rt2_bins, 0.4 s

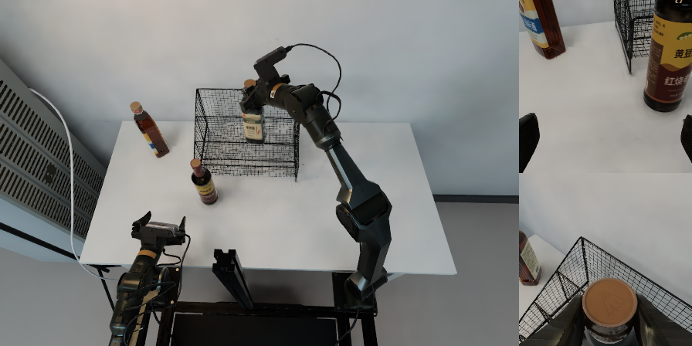R 444 17 397, 67 55 -50, 64 -77 2, 34. L 172 280 129, 92 -7 -40, -12 -99 -9, 100. Camera -139 -31 982, 48 3 -87, 2 -100 -2

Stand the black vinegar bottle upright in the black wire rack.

0 154 128 110 128 129 128 208 128 128 128 128 128 128 0
